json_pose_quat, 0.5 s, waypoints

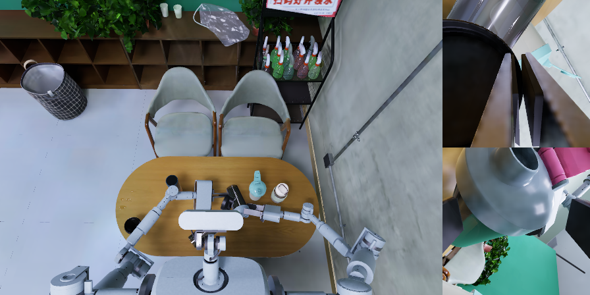R 423 -166 113, 20 97 -16, -50 24 83, 88. L 492 -47 137, 14 -93 -34, 88 -4 47, 5. Camera 65 -22 1526, 46 0 -89, 1 -100 0
{"right": {"position": [0.423, -0.166, 0.113], "rotation": [0.245, -0.138, 0.748, 0.601], "gripper": 0.088}, "left": {"position": [0.492, -0.047, 0.137], "rotation": [0.516, 0.676, 0.462, -0.251], "gripper": 0.005}}

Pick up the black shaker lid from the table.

{"right": {"position": [0.425, -0.168, 0.098], "rotation": [0.244, -0.140, 0.742, 0.609]}, "left": {"position": [0.491, -0.052, 0.120], "rotation": [0.513, 0.676, 0.467, -0.249], "gripper": 0.000}}
